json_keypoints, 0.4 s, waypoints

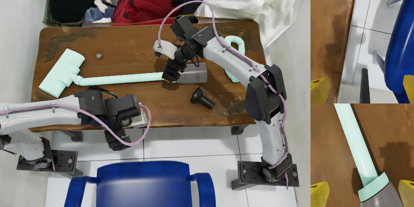R 354 -22 113, 4 48 -87, 97 -22 -7, 77. L 91 123 140, 6 -17 -98, -94 -35 0, 85. Camera -167 -9 1015, 38 3 -92, 6 -100 0
{"right": {"points": [348.8, -79.7, 217.6, 306.6, -11.4, 116.2, 401.0, -32.3, 109.1]}, "left": {"points": [83.4, 142.9, 257.9, 41.8, 103.9, 139.8, 140.5, 141.1, 140.0]}}

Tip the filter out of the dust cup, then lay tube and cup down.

{"right": {"points": [347.8, -6.9, 198.3, 304.3, 66.4, 103.6, 390.1, 69.7, 105.6]}, "left": {"points": [83.5, 143.0, 257.9, 42.0, 104.0, 140.0, 140.3, 141.1, 139.9]}}
